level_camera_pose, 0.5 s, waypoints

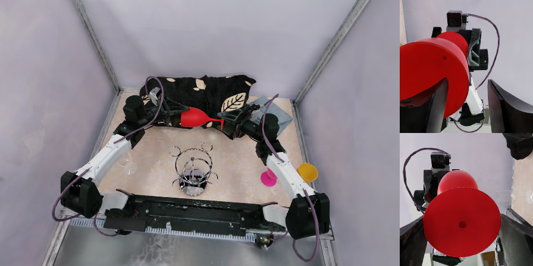R 92 668 486, -79 6 61, 5 100 -3, 78. L -50 623 495, 90 3 43, 2 -100 2, 44. Camera 1000, 1 84 54, 100 -1 0
R523667372421506561505600497078 L488656374590503543502400502044

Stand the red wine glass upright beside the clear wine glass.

R522667371420505559505600498062 L488657374591503541503400502044
